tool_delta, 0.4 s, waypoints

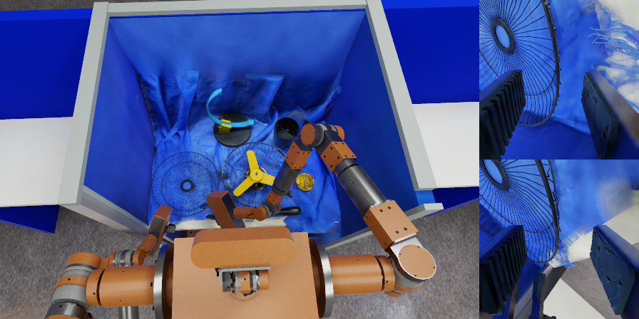R -127 1171 253, -68 71 18, 41 57 -71, 42. L -278 1164 233, 6 80 60, -35 57 -74, 37. Camera 1238, 0 93 37, 100 0 0

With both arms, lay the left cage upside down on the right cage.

R501498535500500500493 L495500534500500500498
